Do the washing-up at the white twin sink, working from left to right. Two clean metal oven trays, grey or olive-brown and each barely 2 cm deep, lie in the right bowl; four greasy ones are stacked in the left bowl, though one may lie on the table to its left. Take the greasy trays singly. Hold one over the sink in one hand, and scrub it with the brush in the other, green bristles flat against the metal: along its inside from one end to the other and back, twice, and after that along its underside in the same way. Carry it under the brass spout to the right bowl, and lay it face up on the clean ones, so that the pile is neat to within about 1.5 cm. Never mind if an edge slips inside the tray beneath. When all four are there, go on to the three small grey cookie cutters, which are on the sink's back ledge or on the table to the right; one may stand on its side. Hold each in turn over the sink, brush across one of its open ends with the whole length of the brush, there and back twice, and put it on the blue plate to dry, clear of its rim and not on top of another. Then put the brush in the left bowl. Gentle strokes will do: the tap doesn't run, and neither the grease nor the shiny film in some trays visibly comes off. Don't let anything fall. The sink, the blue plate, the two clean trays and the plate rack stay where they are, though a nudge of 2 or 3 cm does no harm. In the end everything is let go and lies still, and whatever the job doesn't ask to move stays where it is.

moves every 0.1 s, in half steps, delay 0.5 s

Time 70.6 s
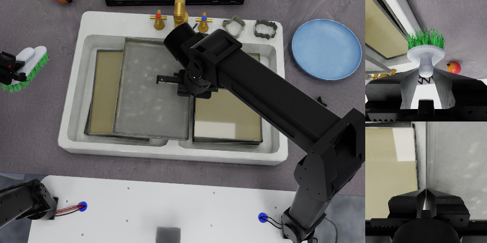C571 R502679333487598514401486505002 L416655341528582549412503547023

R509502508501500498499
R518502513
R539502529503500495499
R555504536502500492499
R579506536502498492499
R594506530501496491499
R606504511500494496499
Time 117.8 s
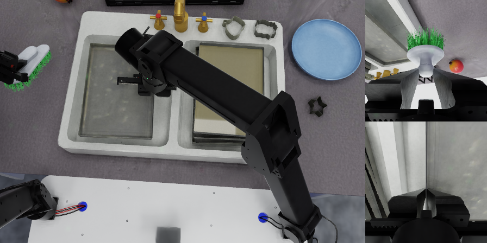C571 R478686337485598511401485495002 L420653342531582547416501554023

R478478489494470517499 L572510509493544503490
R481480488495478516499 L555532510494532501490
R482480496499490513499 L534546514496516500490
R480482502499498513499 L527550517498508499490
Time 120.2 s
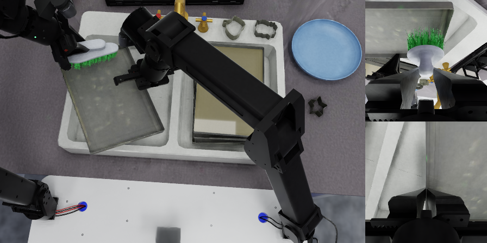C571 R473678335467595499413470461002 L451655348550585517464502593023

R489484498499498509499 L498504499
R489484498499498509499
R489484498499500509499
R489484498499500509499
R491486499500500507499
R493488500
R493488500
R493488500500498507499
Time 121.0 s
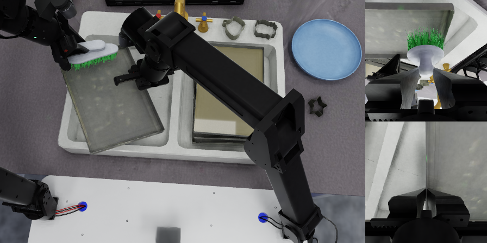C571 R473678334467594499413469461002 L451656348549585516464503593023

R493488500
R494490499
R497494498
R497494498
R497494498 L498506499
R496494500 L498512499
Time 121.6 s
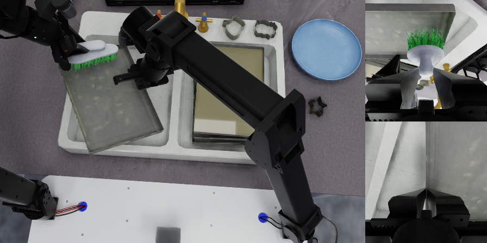C571 R472677335465594499414467461002 L451656348549585516465503594023

R496494500 L497512501
R496494500 L497508501
R496496500 L497506501
R497496501 L497506501
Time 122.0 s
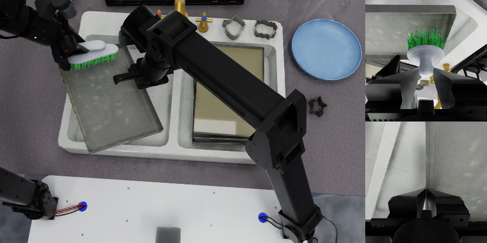C571 R472676335465594499414467461002 L451657348549586515465503594023

R498496499 L497506501
R498496499 L497506501
R496494500 L497506501
R496494500 L496508500
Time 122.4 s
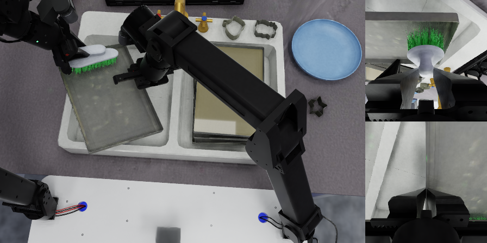C571 R472676334464593499414467461002 L450660347549586515465504593023

R494494501 L494512499
R494492501 L491514499
R493492503 L489516498
R492492505 L488518497
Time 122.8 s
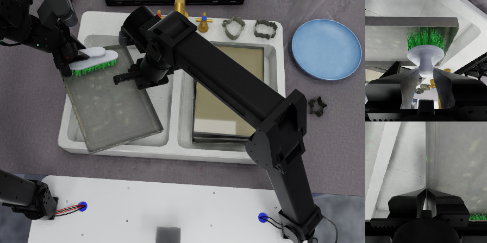C571 R472677334465594499414467461002 L450661347550585515465504594023

R492492505 L500500500500500500490
R491490506 L500500500
R491492506
R492492505
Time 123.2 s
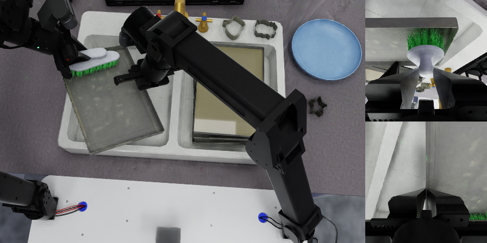C571 R473677334466594498414467461002 L450663347552584516466503594023

R492492505
R492492505 L509504466501496498490
R492492505 L519508434501492498490
R492492505 L546504376499492497490
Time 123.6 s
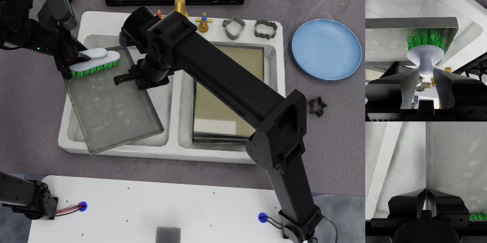C571 R473677334465594498414467461002 L450663347553584516466503594023

R491490506 L567502342499494497490
R491490506 L571500330500496496490
R491490506 L565502345500492496490
R492492505 L537504405498494496490
R493492503 L512502461495496497490
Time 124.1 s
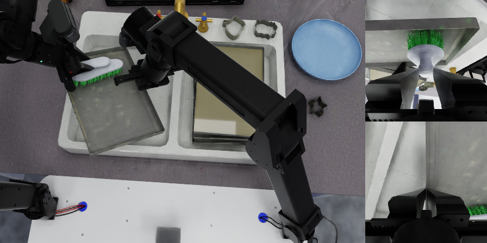C571 R473677333466594497414468461002 L455664335553582519464501593023

R493492503 L473504552
R493492503 L444506611497500498490
R496492500 L424504662502502497490
R495492497 L417502677507506497490
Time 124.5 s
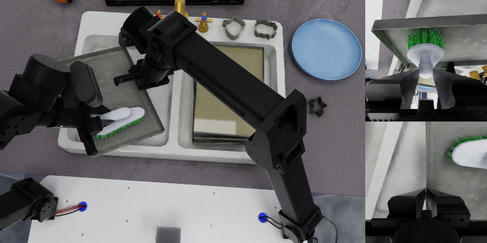C571 R473677334466594498414468460003 L467664305555581518467501594023

R493492496 L430500652508506498490
R493492496 L448498619511506497490
R494492499 L493496524508504498490
R494492499 L524498449506500499490
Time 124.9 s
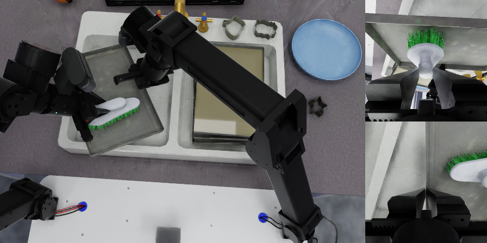C571 R473677335465594500414468460003 L459665324557581517462507592023

R494492499 L559494370
R493492500 L574496337503498495490
R493492500 L576494333501496494490
R493492500 L570496348501492494490
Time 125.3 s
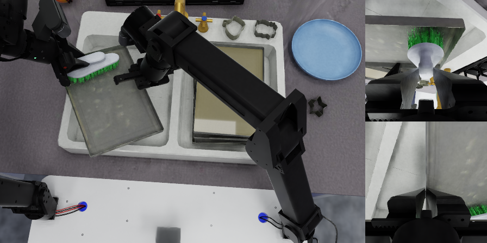C571 R473677334465594499414468461004 L448666346557579521463503593023

R494492501 L541498410499494494490
R494492501 L513498463497496493490
R493492500 L474500557
R493492500 L445502616
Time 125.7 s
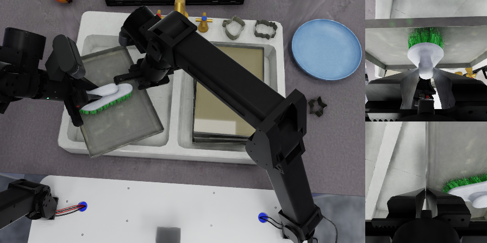C571 R473677334465594499414468460004 L463666312559579520467501594023

R494492499 L424500667505502496490
R492492498 L417498681508508495490
R492492498 L437496644510510495490
R492494498 L460494600510510495490
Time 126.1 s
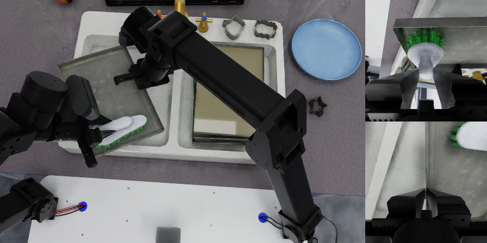C571 R473677334465594499414468460004 L465666308560578520464504593023

R495494497 L486468543507506497490
R494494499 L500444512
R496500495494506506497 L506438501497486489490
R498504492488510512497 L506450506494472480490
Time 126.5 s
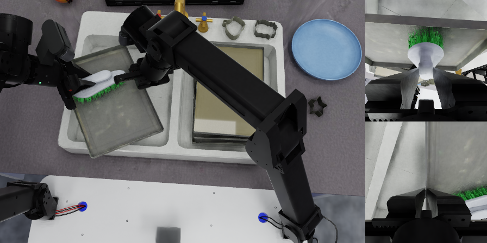C571 R473676335465594499414468460005 L450667340561576521462505592023

R501506487483516520497 L506446513488458467490
R501506487481520523497 L505434519487450459490
R505498484476528532497 L502420520482440449490
R508494484474532538497 L500410519477432441490
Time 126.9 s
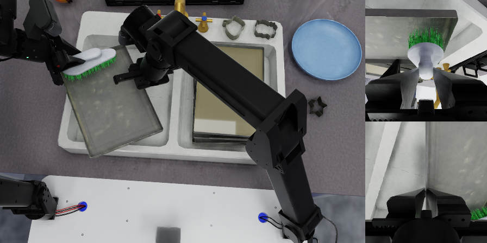C571 R472676334464593499414466461004 L447661346562576523461504592023

R519476484473538552497 L499408516474428435490
R527460491475544560497 L497410512475426433490
R532438501485544571497 L503428514474428435490
R529424511493542576497 L507444516474428435490
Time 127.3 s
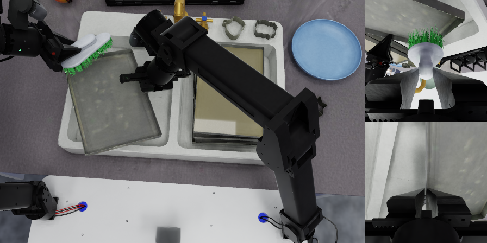C571 R475678332453588493415453478004 L447651349567565536437523574023

R513418517505528576497 L525466517468432433490
R498414522515518575497 L539476517468436429490
R481422519520506566497 L553486514465448427490
R473428517523498559497 L559488511464454424490
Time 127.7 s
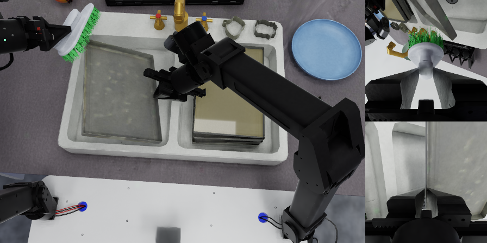C571 R484674331426568498432427510004 L446636352566548558427559534023

R470442510522494549497 L559488503466464432490
R476456504521492539497 L554486500472472438490
R480468497517492529497 L545484499479478450490
R484472495516492524500 L538484500482482456490
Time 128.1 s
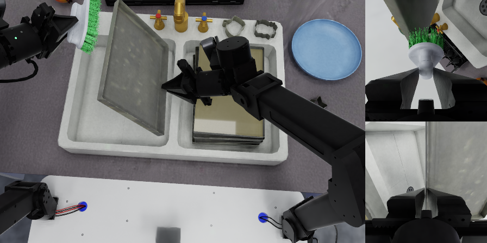C571 R488662334406531513471406515004 L453636354558540571451587491023

R490482496510496513500 L521480501492488474490
R497488501507500507500 L505482503501492487490
R500494504505504503499 L499482506506496494490
R500496504 L499482506507498497490
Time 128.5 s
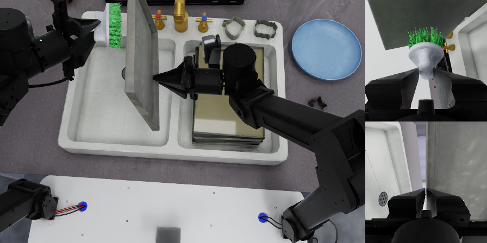C571 R485654334401506510495400505002 L464638353559536573488592463023

R500498504 L500480504508498498490
R499496506 L500480504508498498490
R499496506 L500480504508498498490
R499496506 L500480504508498498490
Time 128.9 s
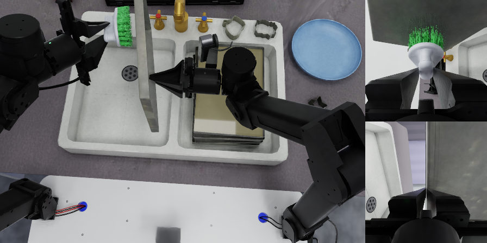C571 R485653333400500507500400501002 L466638353558535573500590457023

R499496506503504502499 L500480504508498498490
R499496506503504502499 L498480503508498498490
R499496506503504502499 L500480504507498497490
R499496506503504502499 L500480504507498497490
R499496506503504502499 L500480504508498498490
R499496506504504500499 L500480504508500498490
R499496506504504500499 L500480504508500498490
R499498506504504500499 L500480504508498498490
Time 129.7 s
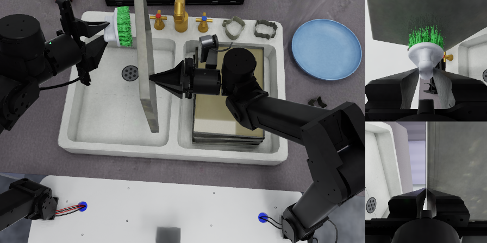C571 R484653333400500507500400502002 L466638353558535573500590457023

R499494506506504501499 L500480504508500498490
R499494506506504501499 L500480504508500498490
R500494507506504501499 L500480504508500498490
R499494506506504501499 L500480504508498498490
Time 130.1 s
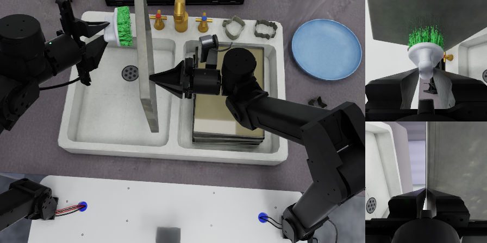C571 R484653333400500507500400503002 L466638353558535573500590457023

R499494506506504501499 L500480504508498498490
R499494506506504501499 L500480504508498498490
R500494507506504501499 L500480504508500498490
R500494507506504501499 L500480504508500498490
R499494506505504503499 L500480504508500498490
R499496506505504503499 L501480503508500498490
R500496504 L501480503508500498490
R500500504 L500480504508498498490
R500500504 L500480504508498498490
